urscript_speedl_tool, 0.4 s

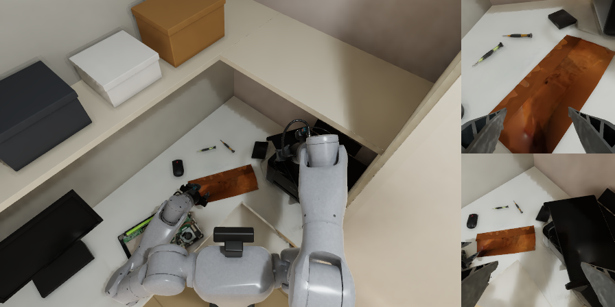R 204 794 533, -10 82 56, 99 2 14, 82. L -137 1216 606, 34 63 69, 83 15 -54, 63. Camera 1339, 0 83 56, 100 0 0

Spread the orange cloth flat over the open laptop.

speedl(in_tool([0.000, 0.000, 0.000, 0.00, 0.00, 0.00]), a=5) # right
rq_move(1) # right
speedl(in_tool([0.029, 0.009, 0.108, -0.37, -0.45, 0.40]), a=5) # left
rq_move(101) # left
